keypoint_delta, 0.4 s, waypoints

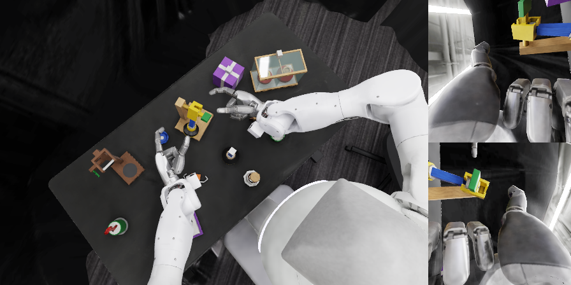R 8 822 288, -96 -9 -26, 26 -62 -74, 96, tips -59 -45 200, -61 -157 197, -22 -77 98, -3 -78 93, 16 -85 82. L -117 813 181, 42 -2 91, -78 50 37, 96, tips -63 41 198, -67 153 196, -28 75 100, -8 77 94, 9 86 86. Camera 996, 0 98 19, 100 0 0

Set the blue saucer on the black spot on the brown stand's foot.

L460503511496579467502626491t502505501i503494502
